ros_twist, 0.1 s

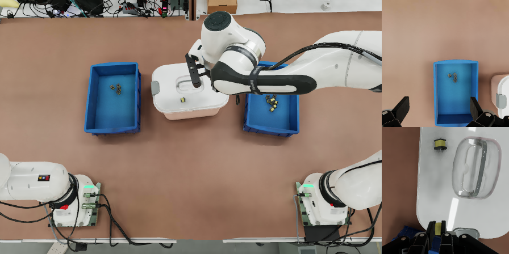R 382 -70 241, 5 -7 -100, 97 24 3, 15. L 569 474 472, 4 -4 -100, 4 -100 4, 90. Camera -87 23 1040, 35 0 -94, 0 -100 -1

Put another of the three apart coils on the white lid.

right_twist: {linear: {x: -0.062, y: 0.156, z: -0.091}, angular: {x: -0.02, y: -0.01, z: -0.31}}
right_gripper: {position: 0.000}
left_twist: {linear: {x: 0.000, y: 0.000, z: 0.000}, angular: {x: 0.00, y: 0.00, z: 0.00}}
left_gripper: {position: 0.090}
